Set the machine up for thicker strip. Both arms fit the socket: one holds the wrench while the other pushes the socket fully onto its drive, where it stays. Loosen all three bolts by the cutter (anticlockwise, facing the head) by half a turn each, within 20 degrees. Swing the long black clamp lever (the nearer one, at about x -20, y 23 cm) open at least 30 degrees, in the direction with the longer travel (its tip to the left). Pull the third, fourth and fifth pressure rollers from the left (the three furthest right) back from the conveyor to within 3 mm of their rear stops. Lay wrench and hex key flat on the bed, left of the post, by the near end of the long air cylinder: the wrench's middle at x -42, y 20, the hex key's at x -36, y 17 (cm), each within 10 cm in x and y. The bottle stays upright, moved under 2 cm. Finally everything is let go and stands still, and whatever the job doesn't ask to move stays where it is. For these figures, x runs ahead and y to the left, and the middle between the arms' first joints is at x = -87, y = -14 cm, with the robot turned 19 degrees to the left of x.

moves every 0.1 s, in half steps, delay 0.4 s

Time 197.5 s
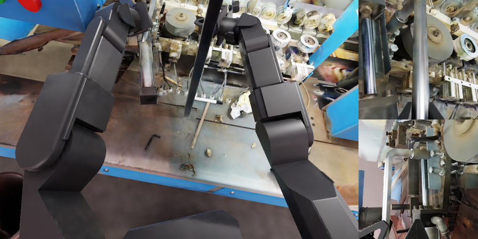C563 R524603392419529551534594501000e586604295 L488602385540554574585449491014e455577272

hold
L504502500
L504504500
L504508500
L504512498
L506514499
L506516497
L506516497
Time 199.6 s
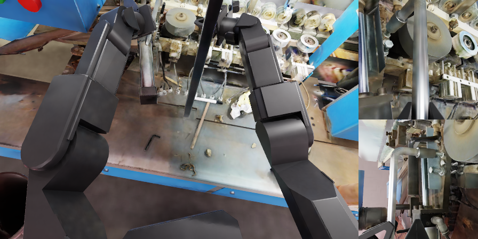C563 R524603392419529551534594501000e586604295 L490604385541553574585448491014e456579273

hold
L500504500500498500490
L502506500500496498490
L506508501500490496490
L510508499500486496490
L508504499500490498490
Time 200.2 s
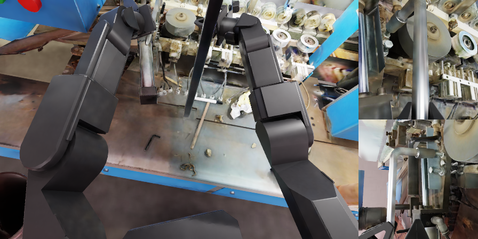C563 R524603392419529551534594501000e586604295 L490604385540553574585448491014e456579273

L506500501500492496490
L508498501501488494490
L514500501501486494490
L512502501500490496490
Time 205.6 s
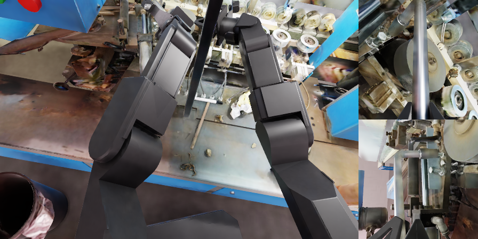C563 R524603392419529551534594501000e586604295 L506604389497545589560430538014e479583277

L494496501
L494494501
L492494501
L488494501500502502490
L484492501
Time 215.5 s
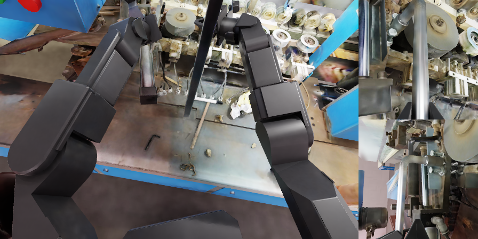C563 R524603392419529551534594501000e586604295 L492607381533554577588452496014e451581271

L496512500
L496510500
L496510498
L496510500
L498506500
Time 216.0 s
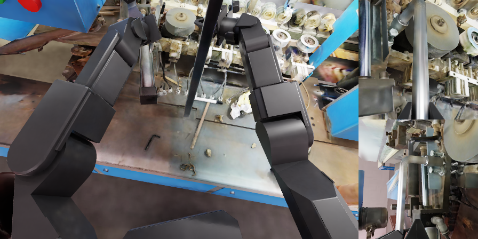C563 R524603392419529551534594501000e586604295 L492608381534554577588452496014e451581271

L496504500
L498502500
hold
L498502498
L498502498
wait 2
L504500498
L506502499
L506500499
L506500499
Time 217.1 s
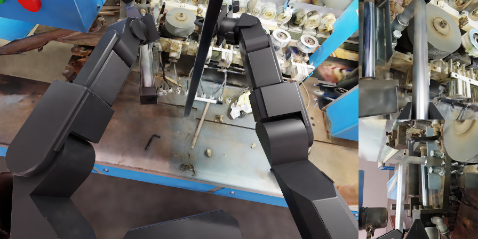C563 R524603392419529551534594501000e586604295 L490608381533554578588452497014e451581271

L506500499
L506500499
L506500499
L506500499
L506500499
L506500499
L506500499
L506498499
L506500501
L508500501
L508500501
L506500501
L506502501
L506502501
L506502501
L506500501
L506502501
L506502501
L506502501
L504500500
L504500500
L504500500
L504500500
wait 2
L492500501
L488502501
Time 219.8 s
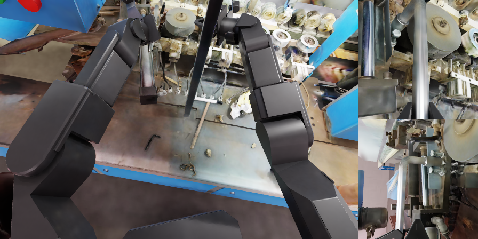C563 R524603392419529551534594501000e586604295 L491608381533554577588452496014e451581271

L488500501
L488500501
L492500501
L492502501
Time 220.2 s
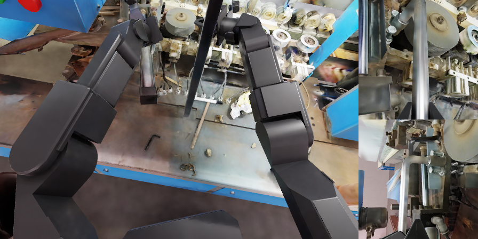C563 R524603392419529551534594501000e586604295 L493608381534555577588452496014e451581271

L492500499
L492500499
L492500499
L492500501
L494500501
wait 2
L496500500
L496500500
L494500499
L494500501
L492500501
L492500501
L492502501
L494500501
L496500502
L496500502
L496500502
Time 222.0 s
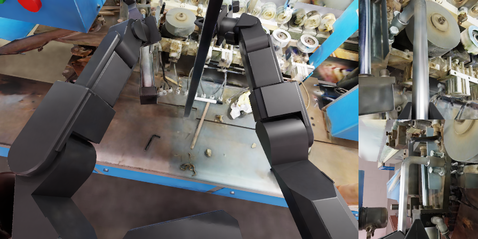C563 R524603392419529551534594501000e586604295 L492608381534555577588452496014e451581271

L496502502
L496502502
hold
L496500500
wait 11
L496500498
L494500497500502500490
L494498497
L492500499
L494498499500502502490
L492498499
L494498499500502502490
L494496499
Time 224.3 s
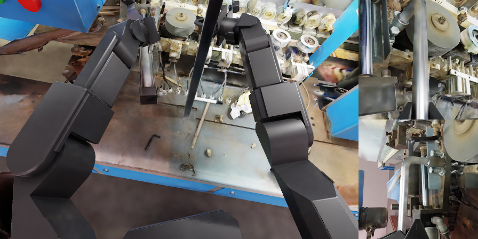C563 R524603392419529551534594501000e586604295 L491609381534554577588452495014e450581271

L494496499500504502490
L494496499
L494496499
L496496498500502502490
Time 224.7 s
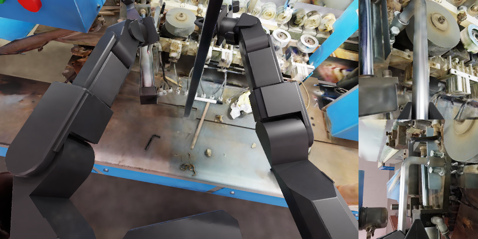C563 R524603392419529551534594501000e586604295 L491609381535554576587452494014e450581271

L494496499
L496496500
L496496500
L496496500
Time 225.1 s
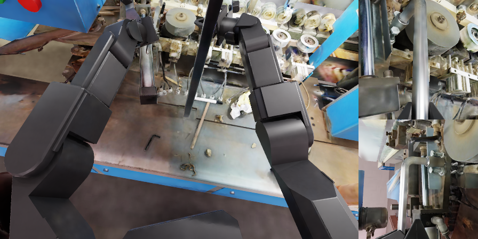C563 R524603392419529551534594501000e586604295 L490609381537554576587452492014e450581271

L498496498
L496496500
L498496500
L496496500
L496496500
L496496500
L494496501
L494496501
L494496501
L494496501
L494496501
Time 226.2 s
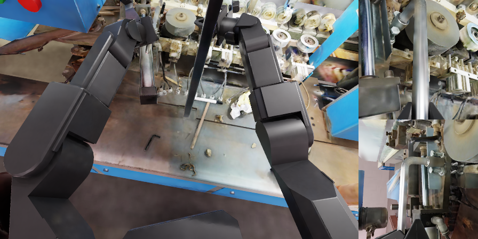C563 R524603392419529551534594501000e586604295 L490609381537554576587452491014e450581270

L494496501
L496496502
L494496501
L494496501
L496496502
L496496504
L495494506
L497494506
L497492506
L498494504
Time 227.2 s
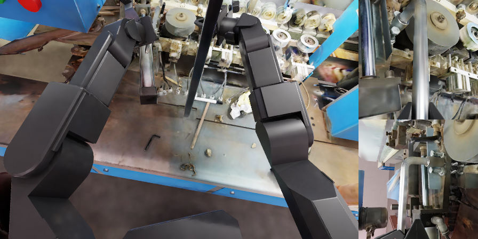C563 R524603392419529551534594501000e586604295 L490609381538554575587452491014e450581270

L498494502
L500494502
L500494504
L502496504
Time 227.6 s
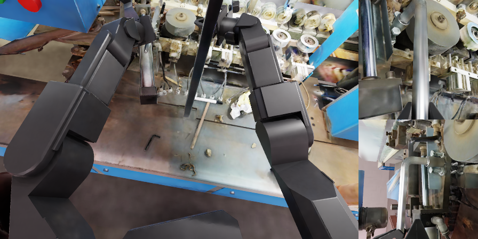C563 R524603392419529551534594501000e586604295 L489608381538555575587452491014e450581271

L501496506
L502496504
L502496504
L502496502
L502496500
L502496500
L504498502
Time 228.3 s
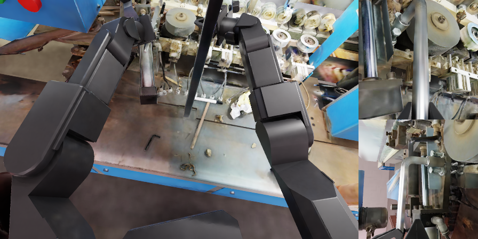C563 R524603392419529551534594501000e586604295 L489608381538555575587452491014e450581271

hold
L502498502
L504498502
hold
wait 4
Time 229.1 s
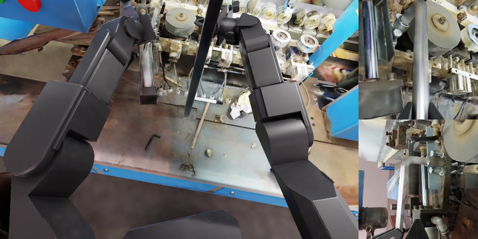C563 R524603392419529551534594501000e586604295 L489608381537555575588452492014e450580271

L502498500
L500496500500502496490
L500494500499502494490
L498492502499500492490
L498492502499500494490
L496490502499500494490
L498488502
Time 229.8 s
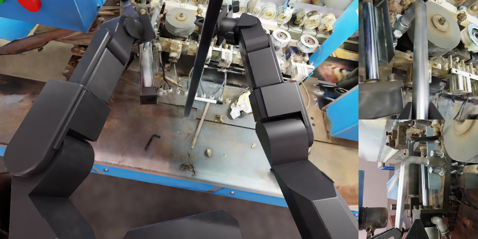C563 R524603392419529551534594501000e586604295 L489608382537555575588452491014e450580271

L496488502
L496488502
L498488500
L498490500
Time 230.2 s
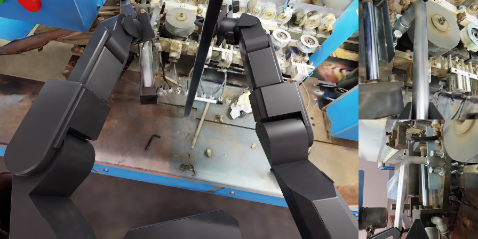C563 R524603392419529551534594501000e586604295 L488607382538555574587452491014e451580271

L500490500
L500490500
L500490500
L500492500
L500492498
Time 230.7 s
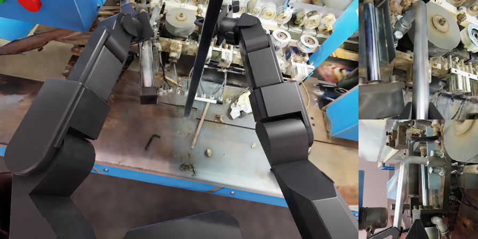C563 R524603392419529551534594501000e586604295 L488607382538555574587451492014e451579271

L504492498
L506492499
L508492499
L510490499
L510488499
L510488499
L510488499
L510488499
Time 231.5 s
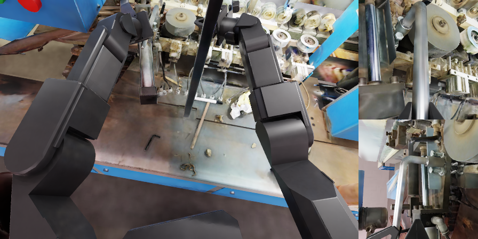C563 R524603392419529551534594501000e586604295 L488607382538555574587450492013e451579271

L510488499
L510488499
L510488499
L510488499
L510488499
L510488499
L512488499
L514488499
L518488500
L520488500
L518490498
L518490498
L518490498
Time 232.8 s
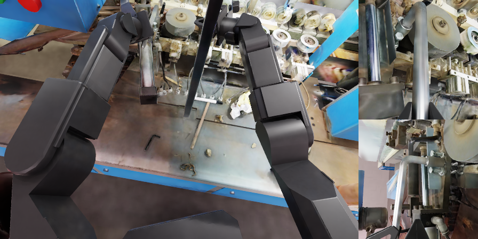C563 R524603392419529551534594501000e586604295 L488606382538555575587450493013e451579271

L518490498
L518492498
L518492498
L514492499
L512492499
L512490499
L512488501
L508486501
L504488502
L502492502
L498496502
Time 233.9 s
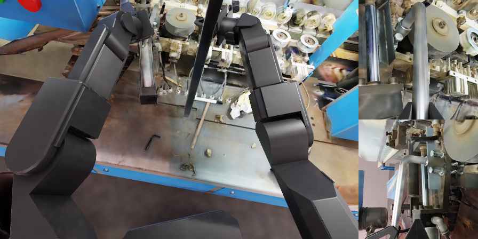C563 R524603392419529551534594501000e586604295 L488606382537555575586450494013e451579271

L498496502
L500496502
L500496502
L502496502
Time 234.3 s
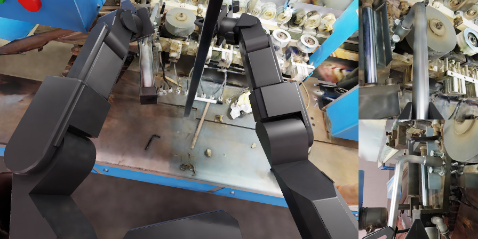C563 R524603392419529551534594501000e586604295 L488604382538555574586450493013e451578271

L504494500
L502494500
L504496500
L502498500
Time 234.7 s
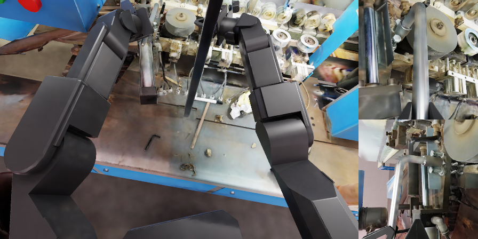C563 R524603392419529551534594501000e586604295 L488605382538555574586450493013e451578271

hold
hold
hold
L502502500502496500490
L502504500502494500490
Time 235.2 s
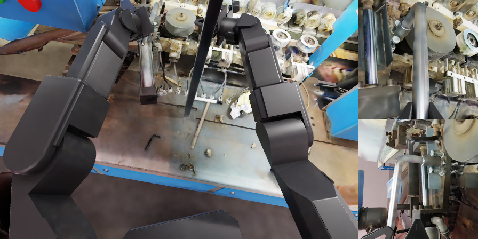C563 R524603392419529551534594501000e586604295 L488604382538555574586450492013e451578271

L506508497502496500490
L507510495502494500490
L505512494504494500490
L501514494504496500490
L498512496
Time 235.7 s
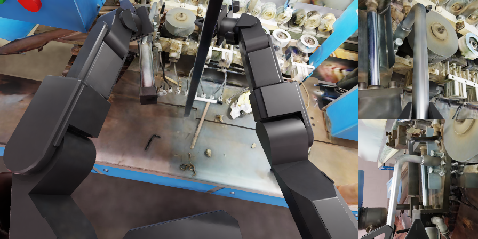C563 R524603392419529551534594501000e586604295 L488604383536554576586450495013e451578271

L496510496
L496508498
L496508498
L494508497
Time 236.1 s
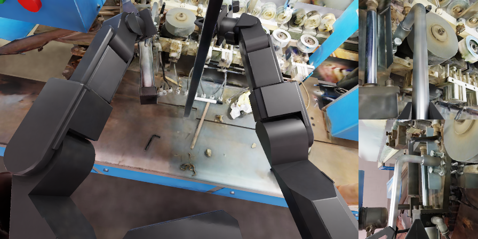C563 R524603392419529551534594501000e586604295 L489604382533553578586450497013e451579271

L494508497
L490508497
L488506499
L490502501
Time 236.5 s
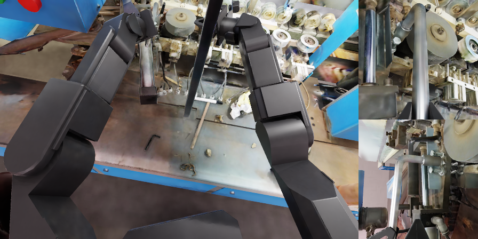C563 R524603392419529551534594501000e586604295 L489605382534552578586450497013e450580271

L496500500
hold
hold
hold
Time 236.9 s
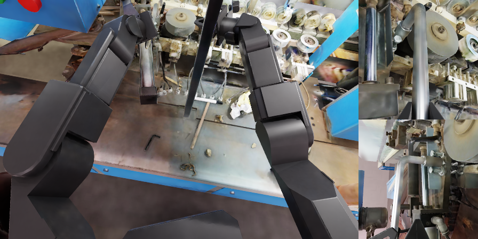C563 R524603392419529551534594501000e586604295 L489605382534552578586449497013e450580271

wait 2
L498502502
L494502501
L492506501
L492508503
L492510503
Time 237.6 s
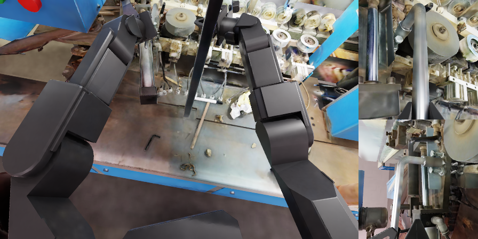C563 R524603392419529551534594501000e586604295 L489605382533552578586449497013e450580270

L492510501
L494512501
L490512501
L490512499
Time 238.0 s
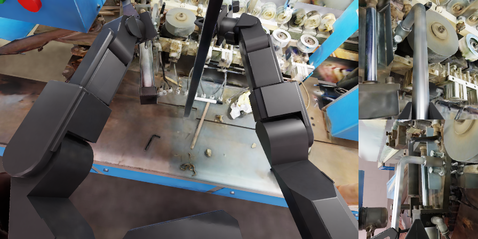C563 R524603392419529551534594501000e586604295 L489606382534552578586449496013e450581270

L492514499
L492514499
L492514499
L492514499
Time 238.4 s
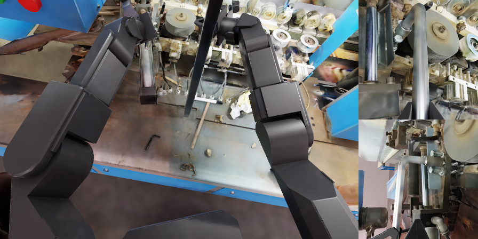C563 R524603392419529551534594501000e586604295 L489606382534552579586449496013e449581270

L494514499
L492512499
L492508499
L494506499
L494504499
L494504501
L494504501
L496504500
hold
hold
L496502502
L496502502
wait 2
L496500502
L496500502
L494500501
L494502501
L492502499
L492500501
L490500501
L490500503
L490502503
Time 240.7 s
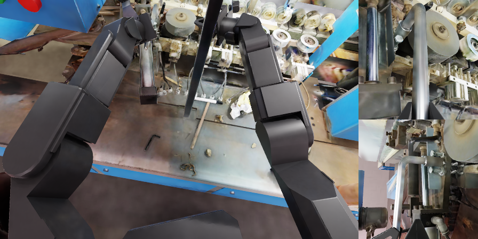C563 R524603392419529551534594501000e586604295 L489606382534551579586450496013e449581270

L490502503
L490502501
L494502501
L500502500
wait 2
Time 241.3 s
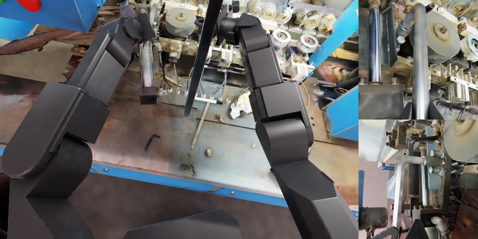C563 R524603392419529551534594501000e586604295 L487606382534551579586449496013e449581270

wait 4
L504498500
L506494501502498502490
L510492501502498504490
L512490499
L514490499501500506490
L516488499503502508490
L518490500505502509490
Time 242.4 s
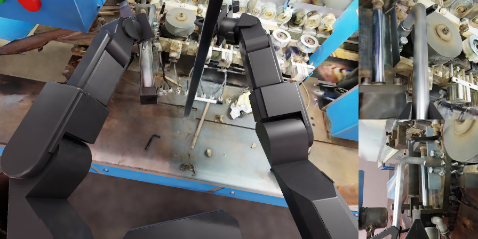C563 R524603392419529551534594501000e586604295 L487607382533552579586450497013e449581270

L520490498505500510490
L524492498505500510490
L524492498503500510490
L526492498503500512490
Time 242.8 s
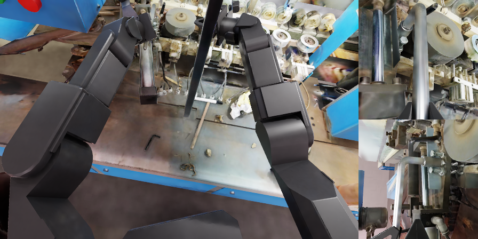C563 R524603392419529551534594501000e586604295 L488607382531552579588452497013e449581270

L528492499503500512490
L526494498505500512490
L528494497505500512490
L528494497503502510490
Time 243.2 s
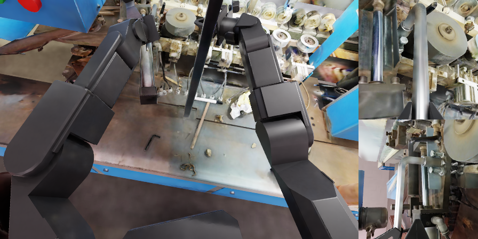C563 R524603392419529551534594501000e586604295 L489607382526553581591458499013e450581271

L528494497503502510490
L528494497503502510490
L528496497503502510490
L524496498503502506490
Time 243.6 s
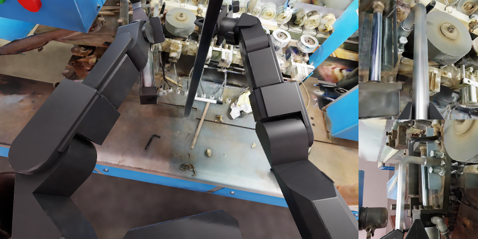C563 R524603392419529551534594501000e586604295 L491607382520554582594465500013e452580272

L522498498
L520498498
L520498498
L520498498
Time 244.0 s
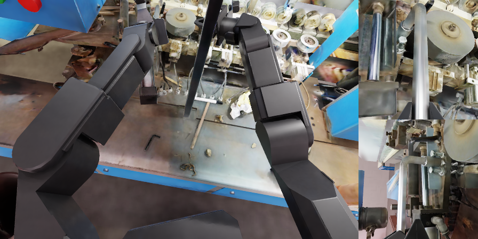C563 R524603392419529551534594501000e586604295 L493608382516554583595470501013e454579272

L520498498
L516498497
L514498497
L512498499
L512498499
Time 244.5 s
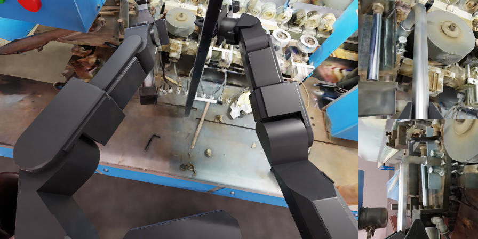C563 R524603392419529551534594501000e586604295 L493608381515554583596471501013e454579272

L510496499
L510498499
L508498499
L508498499
L508498499
L508498499
L506498499
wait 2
L494498501
L494496501
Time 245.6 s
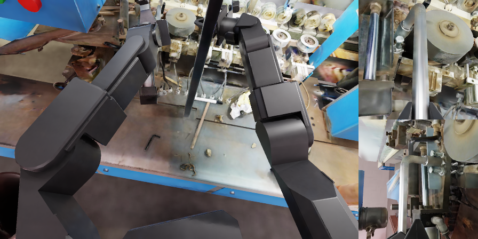C563 R524603392419529551534594501000e586604295 L495608381515554583596471501013e455579272

L494496501
L494496501
L494496501
L494496501
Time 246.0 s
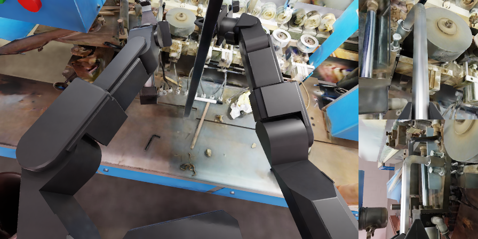C563 R524603392419529551534594501000e586604295 L495609381516554583596472500013e455579272

L494496501
L494496501
L496498502
L494500501
L496500502
L494502499
L494504499
L492506499
L490508499
L488510499
L488510499
L490510499
L490510499
L490510499
L490510499
L492510499
L492508499
L492506499
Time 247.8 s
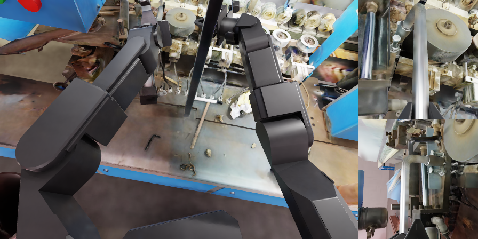C563 R524603392419529551534594501000e586604295 L495608381516553583596472500013e455579272

L494504499
L494504499
L496502500
hold
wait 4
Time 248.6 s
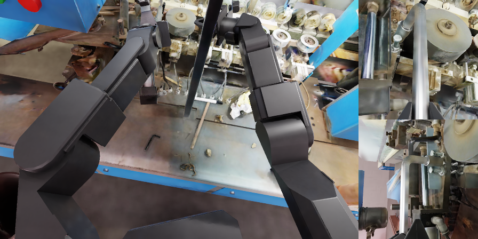C563 R524603392419529551534594501000e586604295 L495609381516553583596471499013e454580272

L500500498
L502500498
L504500498
L504502498
L504502498
L504500498
L504500498
L504500498
L504500498
L504500498
L504502498
L504500498
L504500498
L508500499
L510500499
L514500499
L516502497
L520502498
L522500498
L524500498
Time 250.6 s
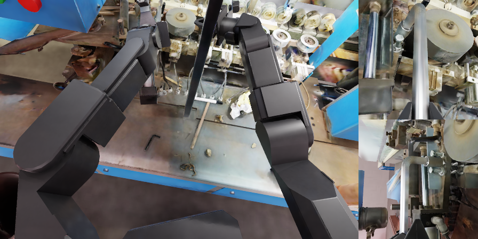C563 R524603392419529551534594501000e586604295 L494609381516553583596471500013e454580272

L526502498
L524502498
L524502498
L524502498
